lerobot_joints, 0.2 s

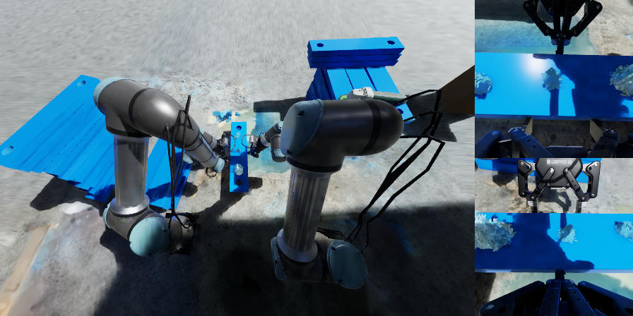R joints 95 -47 116 -158 -60 89, 500 7 76, -5 49 -87, 99 11 0, 0. L joints 69 -44 127 -187 -117 -120, 485 139 60, 5 -50 -87, -99 -11 1, 88. Camera 73 -3 940, 41 9 -91, 11 -99 -5
{"right_j1.pos": 94.9, "right_j2.pos": -47.3, "right_j3.pos": 116.1, "right_j4.pos": -158.0, "right_j5.pos": -60.2, "right_j6.pos": 88.9, "right_grip.pos": 0, "left_j1.pos": 69.5, "left_j2.pos": -43.8, "left_j3.pos": 126.6, "left_j4.pos": -187.3, "left_j5.pos": -116.7, "left_j6.pos": -120.2, "left_grip.pos": 100}

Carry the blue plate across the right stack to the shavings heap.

{"right_j1.pos": 97.2, "right_j2.pos": -48.2, "right_j3.pos": 114.1, "right_j4.pos": -156.5, "right_j5.pos": -59.5, "right_j6.pos": 91.3, "right_grip.pos": 0, "left_j1.pos": 72.2, "left_j2.pos": -46.8, "left_j3.pos": 126.3, "left_j4.pos": -183.5, "left_j5.pos": -118.0, "left_j6.pos": -117.2, "left_grip.pos": 100}
